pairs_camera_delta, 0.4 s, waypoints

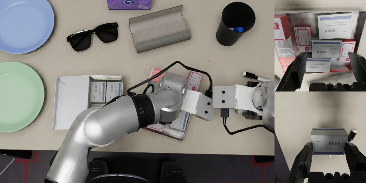R 257 25 828, 0 7 100, 3 -100 7, 48. L 75 40 866, 1 26 96, -32 91 -25, 66. Camera 905, 0 -24 -97

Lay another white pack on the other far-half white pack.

R: position x=+0 y=+0 z=+0 rotation rx=+0.0 ry=+0.0 rz=+0.1 grip=-11 | L: position x=-4 y=-2 z=+3 rotation rx=+0.9 ry=-0.9 rz=-0.1 grip=+1
